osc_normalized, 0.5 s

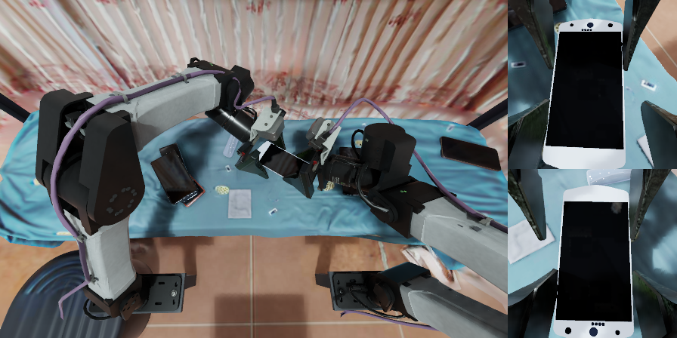R 274 -94 108, 47 79 -39, 86 -52 -3, 69. L 293 -46 109, -45 -78 -43, -86 51 -2, 87. Camera 56 7 563, 42 0 -91, -1 -100 0

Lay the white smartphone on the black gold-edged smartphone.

[-0.005, -0.324, 0.007, 0.006, -0.004, -0.382, -0.11, -0.020, 0.181, 0.012, -0.003, 0.033, 0.437, -1.00]
